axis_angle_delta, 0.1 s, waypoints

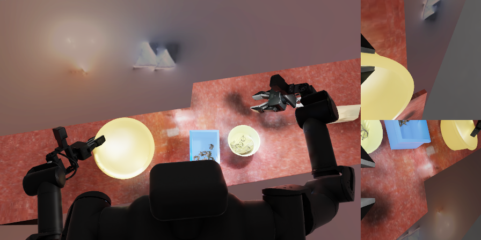R 451 -307 156, 15 71 -69, 96 -28 -8, 44. L 354 337 68, 59 -64 -48, -31 -74 60, 18. Camera 8 9 1280, 32 -1 -95, -4 -100 -1

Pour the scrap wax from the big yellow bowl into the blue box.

right position: 0.0 0.0 0.1; rotation: -0.64 -0.15 -0.76 0.1; gripper: 4.4
left position: 0.0 0.2 -0.2; rotation: 0.47 0.86 0.22 0.2; gripper: 4.5
